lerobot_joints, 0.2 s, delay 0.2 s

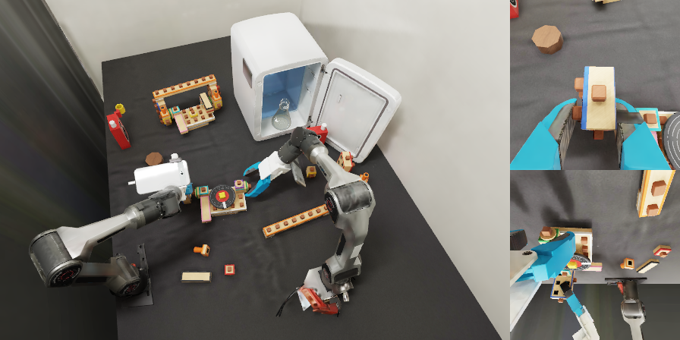R joints -2 103 -76 33 65 -138, 320 -50 63, -7 50 -87, -99 -13 0, 68. L joints 23 76 -44 45 50 52, 300 185 91, 63 10 -77, 13 -99 -2, 41. Camera -191 -45 1030, 51 -3 -86, -3 -100 1
{"right_j1.pos": -2.0, "right_j2.pos": 103.4, "right_j3.pos": -76.4, "right_j4.pos": 33.0, "right_j5.pos": 65.3, "right_j6.pos": -138.2, "right_grip.pos": 51, "left_j1.pos": 23.3, "left_j2.pos": 75.9, "left_j3.pos": -44.5, "left_j4.pos": 45.3, "left_j5.pos": 50.3, "left_j6.pos": 52.4, "left_grip.pos": 31}

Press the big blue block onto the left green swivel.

{"right_j1.pos": -1.6, "right_j2.pos": 103.8, "right_j3.pos": -75.7, "right_j4.pos": 33.3, "right_j5.pos": 64.2, "right_j6.pos": -138.6, "right_grip.pos": 43, "left_j1.pos": 23.4, "left_j2.pos": 75.9, "left_j3.pos": -44.5, "left_j4.pos": 45.3, "left_j5.pos": 50.2, "left_j6.pos": 52.4, "left_grip.pos": 0}
